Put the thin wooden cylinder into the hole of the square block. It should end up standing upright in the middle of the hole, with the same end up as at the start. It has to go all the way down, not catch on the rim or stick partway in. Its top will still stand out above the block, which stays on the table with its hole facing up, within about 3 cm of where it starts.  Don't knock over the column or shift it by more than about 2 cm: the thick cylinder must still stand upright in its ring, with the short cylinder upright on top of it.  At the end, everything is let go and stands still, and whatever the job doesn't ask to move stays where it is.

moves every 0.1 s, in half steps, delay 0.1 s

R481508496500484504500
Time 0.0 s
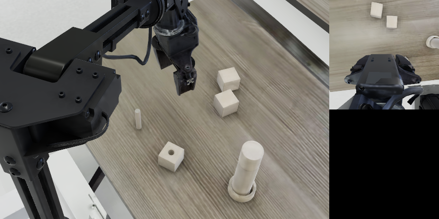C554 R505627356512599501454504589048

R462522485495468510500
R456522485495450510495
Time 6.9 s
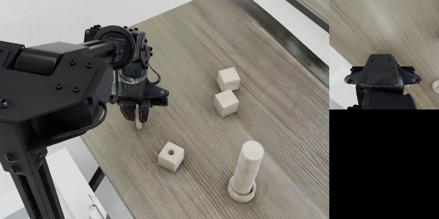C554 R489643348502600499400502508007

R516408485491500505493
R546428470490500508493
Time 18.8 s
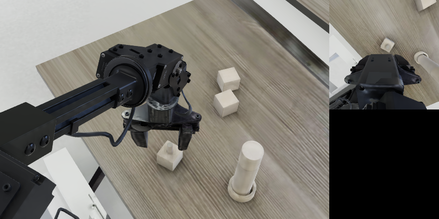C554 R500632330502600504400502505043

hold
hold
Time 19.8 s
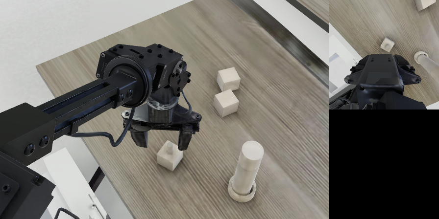C554 R500631330502600504400502505043

done
